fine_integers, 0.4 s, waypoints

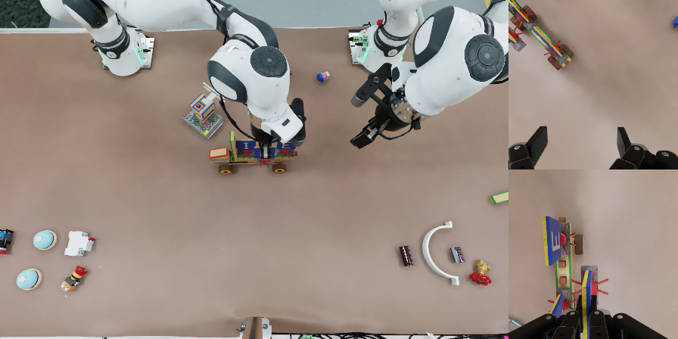R 501 48 233, 6 -1 -100, 100 3 6, 9. L 489 306 319, -14 -20 -97, -73 68 -4, 78. Camera 861 37 1038, -35 -2 -94, -1 100 -2
50086,4778,23295,21565,22171,575,857,48947,30602,31903,11651,-26887,1893,7761

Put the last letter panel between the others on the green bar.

49429,5400,21647,21942,22427,189,0,49121,30534,31877,11633,-26846,1957,7717
